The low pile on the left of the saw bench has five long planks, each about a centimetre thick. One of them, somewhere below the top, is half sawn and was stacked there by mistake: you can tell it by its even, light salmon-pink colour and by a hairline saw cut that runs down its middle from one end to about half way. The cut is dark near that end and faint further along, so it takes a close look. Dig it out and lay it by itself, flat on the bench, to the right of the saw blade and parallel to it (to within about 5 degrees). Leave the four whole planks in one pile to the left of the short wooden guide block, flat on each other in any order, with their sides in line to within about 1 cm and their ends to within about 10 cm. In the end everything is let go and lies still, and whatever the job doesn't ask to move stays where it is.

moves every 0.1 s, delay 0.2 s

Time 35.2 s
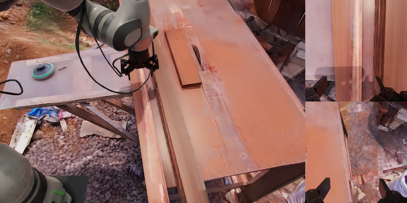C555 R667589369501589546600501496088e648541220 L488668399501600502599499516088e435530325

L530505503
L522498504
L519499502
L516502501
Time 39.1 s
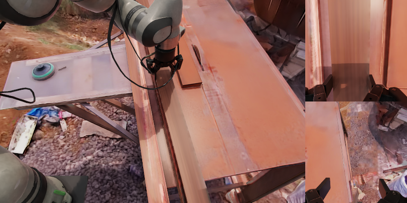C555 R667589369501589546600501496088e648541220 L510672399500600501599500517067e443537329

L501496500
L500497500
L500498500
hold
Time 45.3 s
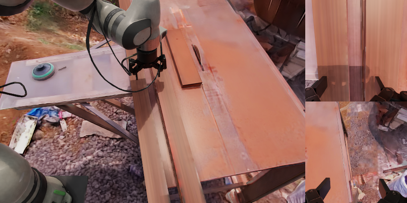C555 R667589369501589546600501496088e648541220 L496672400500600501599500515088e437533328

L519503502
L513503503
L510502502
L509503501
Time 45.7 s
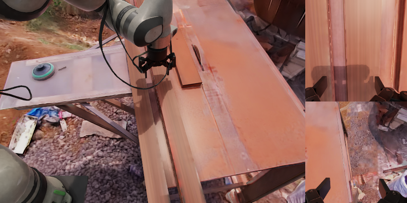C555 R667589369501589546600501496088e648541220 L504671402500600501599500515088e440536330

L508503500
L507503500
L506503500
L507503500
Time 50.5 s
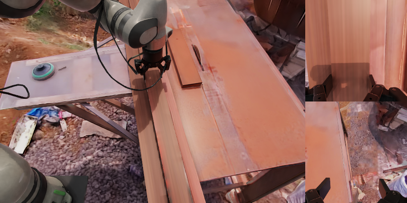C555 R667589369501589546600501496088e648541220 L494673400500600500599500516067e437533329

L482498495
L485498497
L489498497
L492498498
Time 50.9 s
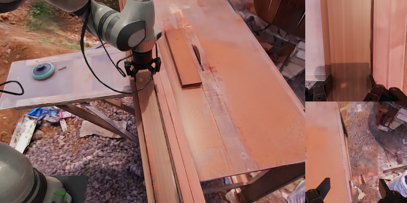C555 R667589369501589546600501496088e648541220 L487673398500600500599500516067e434531327

L494500499
L496503499
L497505499
L497506500
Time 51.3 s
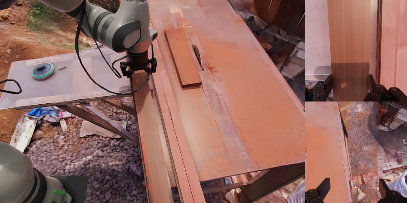C555 R667589369501589546600501496088e648541220 L485674397500600500599500516067e433530326

L496505501
L498502501
hold
L500498502
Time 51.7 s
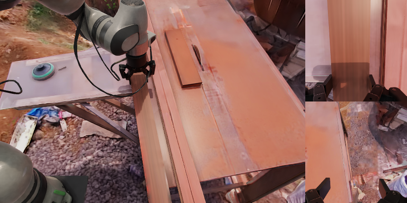C555 R667589369501589546600501496088e648541220 L484676397501600500599499516067e433531327

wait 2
L500501501
L500502501
L500502501500500500521
L501501501500500500521
L500500501500500500521
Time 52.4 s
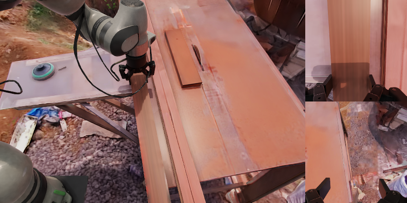C555 R667589369501589546600501496088e648541220 L484677397501600500599499516067e433531327

L500501499500500500514
L501493498500500501505
L504483498
L518485497
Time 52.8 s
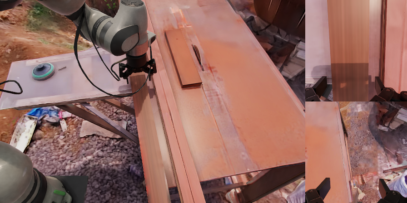C555 R667589369501589546600501496088e648541220 L484676398501600501599499515088e433531327

L530494496
L535504496
L530504499
L523501501
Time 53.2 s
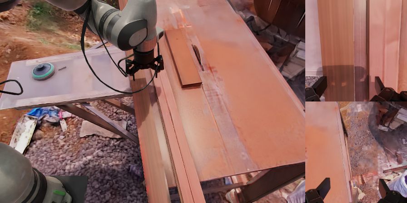C555 R667589369501589546600501496088e648541220 L495671396500600501599499515088e435531325

L520502499
L517503498
L513503499
L508502500
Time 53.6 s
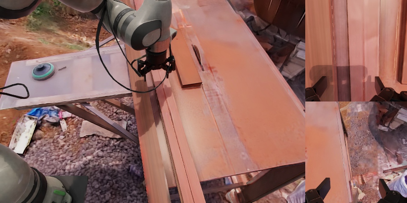C555 R667589369501589546600501496088e648541220 L505671396500600501599500515088e439534327

L506504499
L505506499
L506508499
L506508500
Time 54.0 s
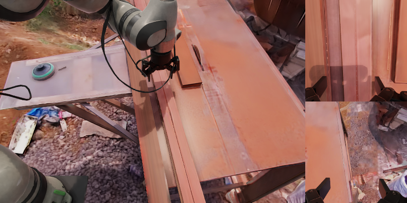C555 R667589369501589546600501496088e648541220 L507672396500600501599500515088e441535328

L506507500
L504506500
L502504500
L500503500
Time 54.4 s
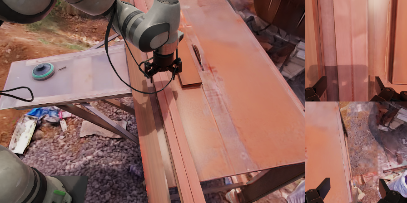C555 R667589369501589546600501496088e648541220 L509674396500600500599500515088e442536329

L500502500
L500502499
L500502499
L499502500
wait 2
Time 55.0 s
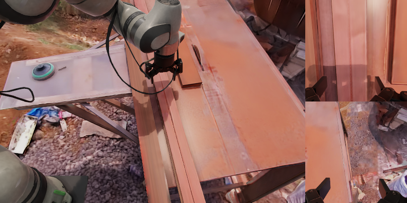C555 R667589369501589546600501496088e648541220 L509674396500600500599500516088e442537330

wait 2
L500503504
L499505508500499499500
L498508513
L498508514500498500500
L500509509
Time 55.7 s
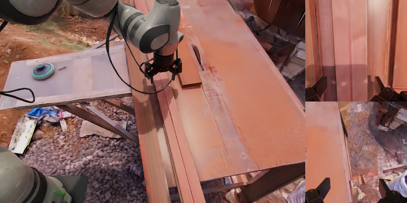C555 R667589369501589546600501496088e648541220 L509676398501600501599499517088e443538331

L501511503
L500508499
L500503501
L500499501500500500460
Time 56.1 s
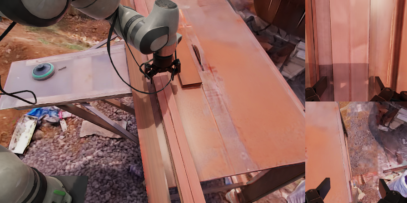C555 R667589369501589546600501496088e648541220 L509681400500600501598500518088e444541334

L500499500500500500460
L500499499500500500460
L500499499500500500460
L500499500500500500460
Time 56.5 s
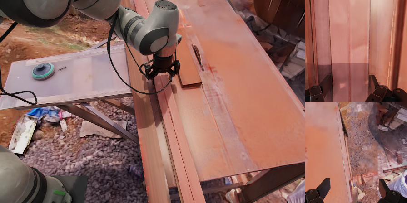C555 R667589369501589546600501496088e648541220 L509681401500600501598500518066e444541334

L500499500500500500460
L500494500500500500460
L500488500
L500477500
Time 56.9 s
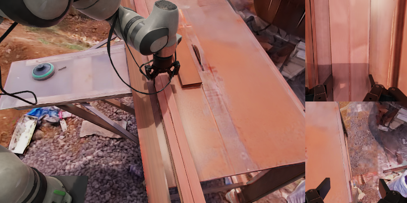C555 R667589369501589546600501496088e648541220 L509681401500600501598500518066e444541333

L500468499
L499465499
L499468499
L500481499
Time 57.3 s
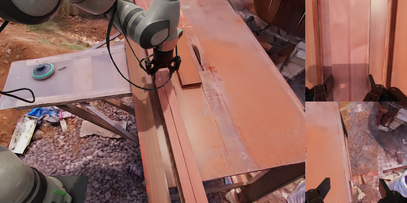C555 R667589369501589546600501496088e648541220 L509670401500600501598500518066e442537331

L501493499
L501500499
L501498500
L501495501
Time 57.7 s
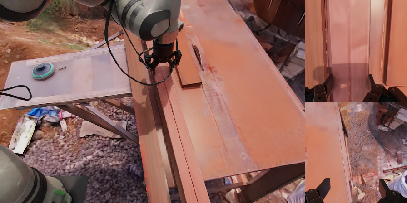C555 R667589369501589546600501496088e648541220 L508667400500600501598500518066e440535328

L501495500
L500496500
L500496500
L508496498
L516496496
L528496493
L534497493
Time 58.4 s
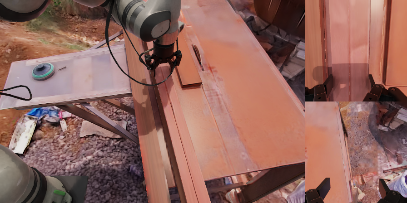C555 R667589369501589546600501496088e648541220 L513666399500600501598499518066e442536329

L527497495
L526497496500501500490
L528496495
L534496493
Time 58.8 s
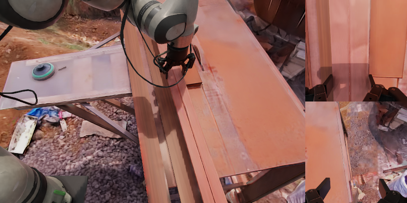C555 R667589369501589546600501496088e648541220 L524667396501600501599499517066e448539329

L535497492
L533497493
L532496495
L534496493
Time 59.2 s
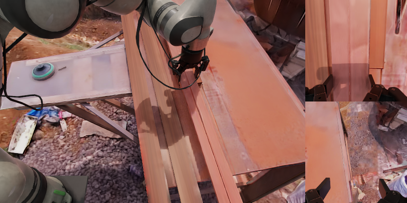C555 R667589369501589546600501496088e648541220 L539667392501600501599499517066e454544330

L535496493
L534497493500501501490
L533496494
L534496494
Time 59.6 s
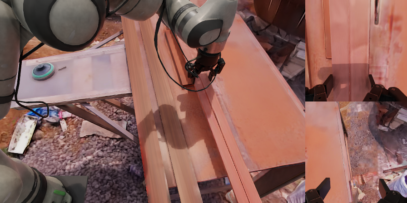C555 R667589369501589546600501496088e648541220 L551667389500600501599499516066e460550330

L534495494
L534496493
L534496493
L533496494
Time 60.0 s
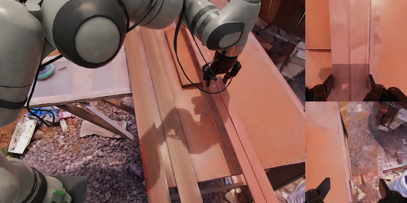C555 R667589369501589546600501496088e648541220 L565667385500600501599500515066e467559329

L533501494
L532507494499501500490
L528508495
L515512499
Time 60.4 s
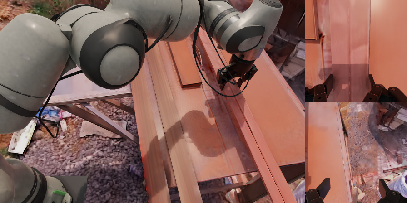C555 R667589369501589546600501496088e648541220 L578669382500600501599500515066e475570328

L504512502
L499513503
L501511501
L502507501
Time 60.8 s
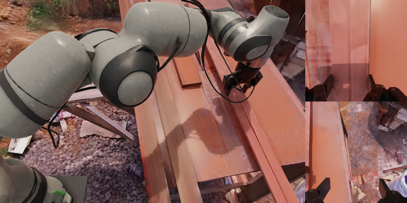C555 R667589369501589546600501496088e648541220 L582677381500600500599500515066e479581327

L502501501
L502500502
L501502501
L500504501
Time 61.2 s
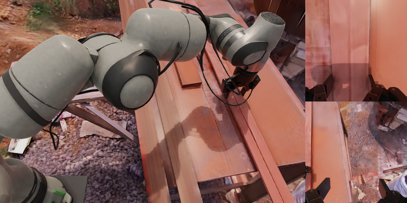C555 R667589369501589546600501496088e648541220 L582680381500600500599500515066e479583327

L501504501
L501502501
L501500500
L501498500
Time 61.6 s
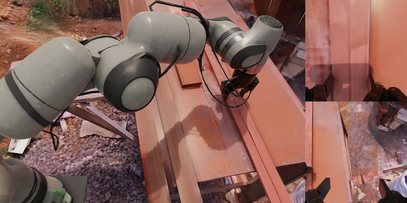C555 R667589369501589546600501496088e648541220 L582683381500600500599500515066e480585327

L502497500
L501497500
L501497500
L501497500
L501497500
L501497500
L501497500
L501497500
L501497501500500500522
L500498500500500500522
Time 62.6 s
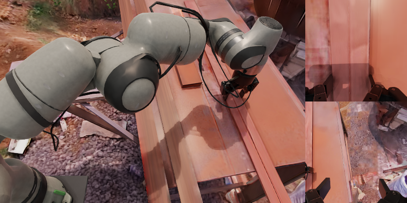C555 R667589369501589546600501496088e648541220 L582683381500600500599500515066e480585327

L500499500500501500522
L499501499500501500515
L498492499500500500507
L499481500
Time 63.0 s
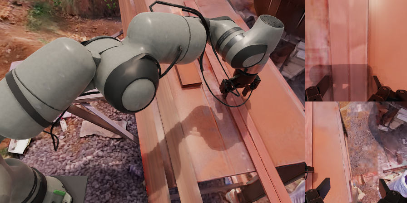C555 R667589369501589546600501496088e648541220 L583682381500600501599500514088e480583327

L486469503
L474466505
L464482507
L463497507
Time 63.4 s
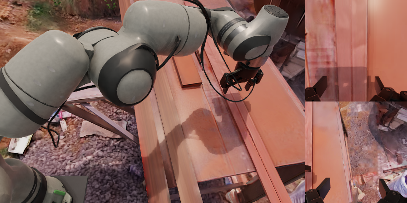C555 R667589369501589546600501496088e648541220 L578670383500600501599500514088e476575328

L464509505
L478505502
L477498503
L472500504
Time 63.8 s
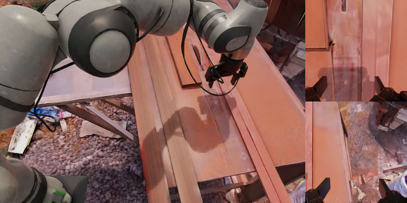C555 R667589369501589546600501496088e648541220 L564669387500600501599500514088e467559331

L462504508
L474502506
L478501502499499500500
L474502502
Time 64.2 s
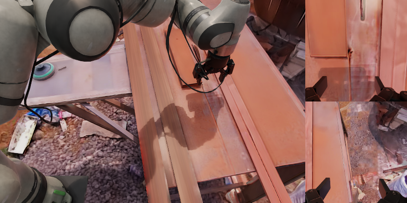C555 R667589369501589546600501496088e648541220 L553669390500600501599500515088e461553332

L462502508
L474501506
L477501502
L474502502
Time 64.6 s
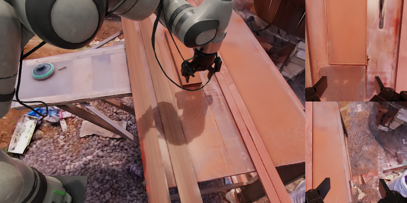C555 R667589369501589546600501496088e648541220 L542669393500600501599500516088e455548332

L462502508
L474501506
L478502502
L475502502
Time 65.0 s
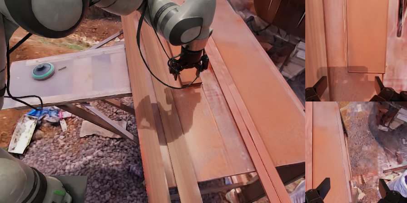C555 R667589369501589546600501496088e648541220 L530669396500600501599500516088e450543332

L462501508
L474501505
L480504501
L482507500
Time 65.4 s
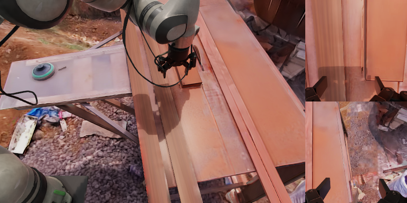C555 R667589369501589546600501496088e648541220 L519669399500600501599500516088e445540332

L474507505
L478505505
L486504501
L494507498
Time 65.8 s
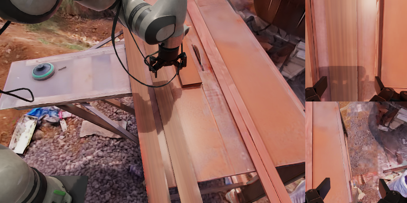C555 R667589369501589546600501496088e648541220 L511671401500600501599500516088e442539332

L497510498
L499511499
L499511500
L498509500
